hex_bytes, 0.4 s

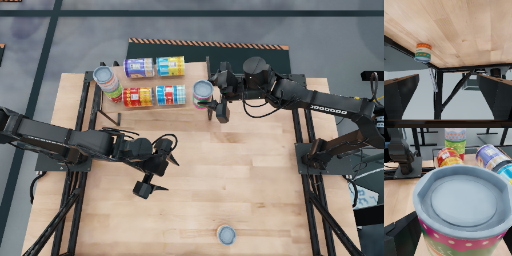R 41 644 337, -92 38 11, 12 0 99, 63. L -60 730 88, 70 64 -31, 37 3 93, 79. Camera 899, 1 95 33, 100 -1 0

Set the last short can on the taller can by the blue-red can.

7D4A8289A7BD8177FD7FB6D6705A8490081C8D100F
